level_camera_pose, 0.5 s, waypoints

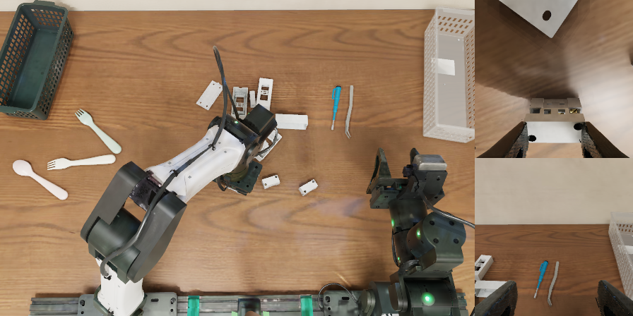R 286 659 236, 1 16 99, 100 -1 -1, 56. L 0 863 244, 1 100 -3, 91 -2 -41, 36. Camera 899, 1 94 33, 100 -1 0
R572665309501516599600499499056 L500716311501600497591498459036

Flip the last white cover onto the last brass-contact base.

R571665309500516599600500500056 L500715310501600497591498459031
